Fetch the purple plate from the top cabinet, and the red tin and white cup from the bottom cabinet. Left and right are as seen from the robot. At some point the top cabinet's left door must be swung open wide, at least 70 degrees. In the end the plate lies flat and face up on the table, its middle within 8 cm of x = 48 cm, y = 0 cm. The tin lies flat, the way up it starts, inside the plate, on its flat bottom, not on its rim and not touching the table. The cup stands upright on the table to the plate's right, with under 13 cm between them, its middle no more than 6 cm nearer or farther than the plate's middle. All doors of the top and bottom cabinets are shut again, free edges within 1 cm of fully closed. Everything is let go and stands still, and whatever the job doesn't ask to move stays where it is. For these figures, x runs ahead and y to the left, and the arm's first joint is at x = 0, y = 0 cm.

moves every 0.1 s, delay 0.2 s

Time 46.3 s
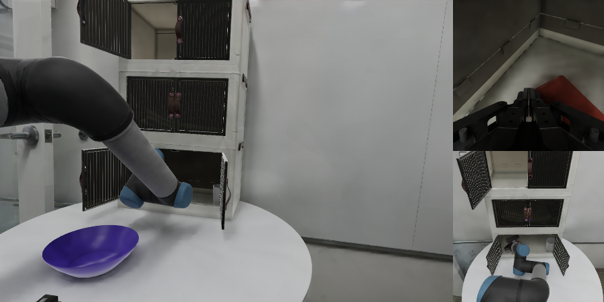C506 R419574500472561574594500535001

R517509521
R516506514500500500499
R513503507501500501499
R510497498503500502499
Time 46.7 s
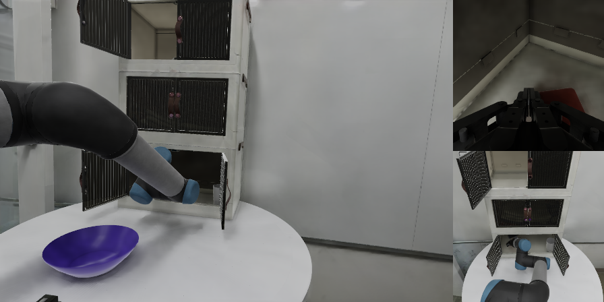C506 R424574509472561574594500535001

R507493493504501502499
R505496493
R504500496
R504503498
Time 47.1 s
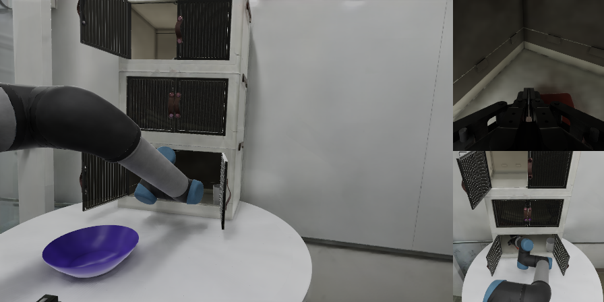C506 R426570508472557577594499535001

R503504498
R503503499
R503503499
R502503499
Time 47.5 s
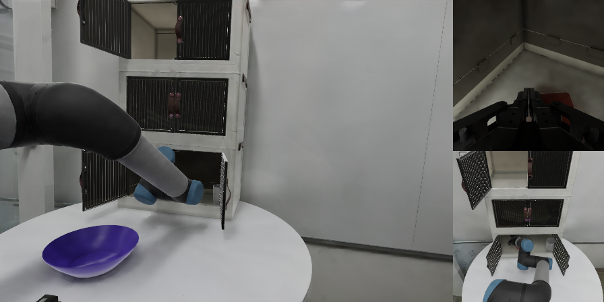C506 R427571508472557577594500535001

R501503499
R500503499
R500503499
R500503499
R500502499
hold
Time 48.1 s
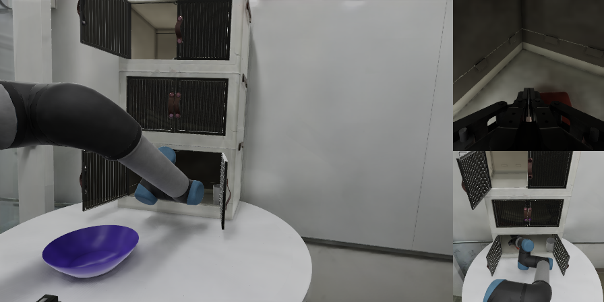C506 R427571508472557577594500535001

hold
hold
hold
R506501498499499500540
R512501496499498500540
